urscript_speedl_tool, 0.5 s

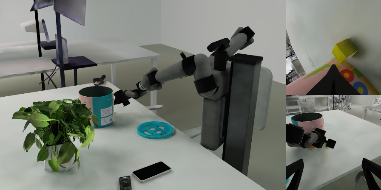R 173 591 2041, -99 15 -4, -4 1 100, 89. L -183 782 1970, -72 63 30, 52 77 -37, 0. Camera 845, 0 34 94, 100 0 0

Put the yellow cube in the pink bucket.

speedl(in_tool([0.000, 0.000, 0.000, 0.00, 0.00, 0.00]), a=5) # right
rq_move(2) # right
speedl(in_tool([-0.007, -0.001, 0.055, 0.00, -0.02, 0.01]), a=5) # left
rq_move(255) # left
